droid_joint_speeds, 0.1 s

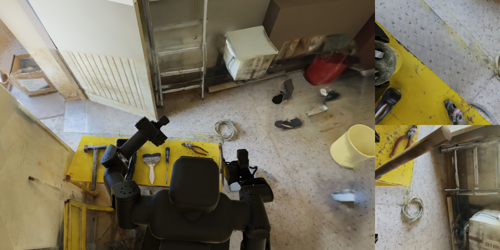R joints 28 -10 -11 -162 -19 81 1, 352 -227 242, 79 13 -60, 16 -99 0, 105. L joints -46 35 -56 -80 20 70 -39, 524 226 77, 16 -23 -96, -74 -67 3, 52. Camera -122 15 1332, 53 2 -85, 6 -100 1

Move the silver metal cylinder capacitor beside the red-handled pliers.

[0.00, 0.00, 0.00, 0.00, 0.00, 0.00, 0.00, 0.00, -0.04, 0.28, -0.35, -0.80, -0.02, 0.01, -0.25, 0.66]
